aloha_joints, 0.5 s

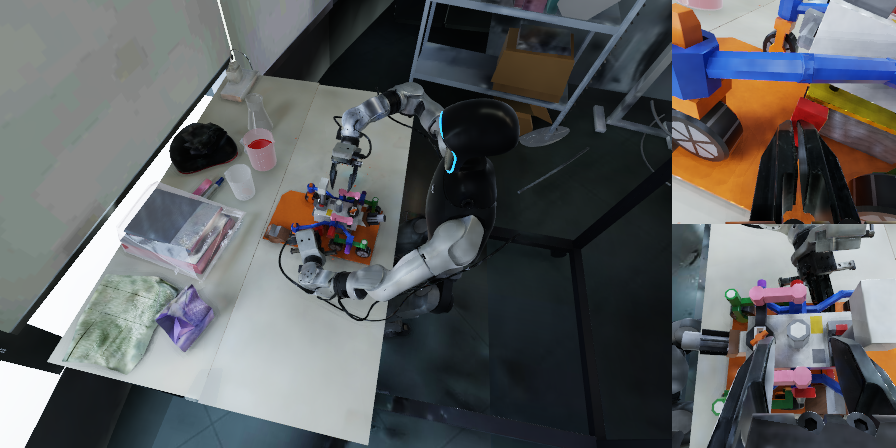R joints -78 -70 55 -13 63 42 51, 285 -41 169, 9 75 -66, 99 -12 -1, 36. L joints -60 37 -79 55 -79 -16 -67, 345 35 36, 14 -95 -27, -95 -20 23, 0. Camera 200 532 902, 9 -53 -85, -99 -16 0
[-1.051, 0.639, -1.382, 0.953, -1.382, -0.271, -1.171, 0.00, -1.368, -1.215, 0.952, -0.222, 1.098, 0.741, 0.894, 0.44]

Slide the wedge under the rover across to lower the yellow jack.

[-1.123, 0.779, -1.439, 0.875, -1.318, -0.163, -1.177, 0.00, -1.276, -1.192, 0.969, -0.246, 1.049, 0.649, 0.830, 0.34]
